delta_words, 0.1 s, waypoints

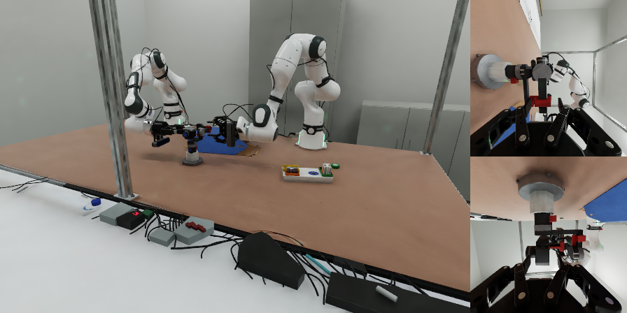R -255 318 1353, 94 1 -34, 34 0 94, 65. L -134 313 1377, -93 1 35, -1 -100 0, 65. Camera 487, 0 32 95, 100 0 0

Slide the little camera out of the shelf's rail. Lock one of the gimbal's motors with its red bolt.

R left 3 up 2 near 3 tipnear 1 close 1 L left 3 down 3 near 2 tipaway 0 open 1
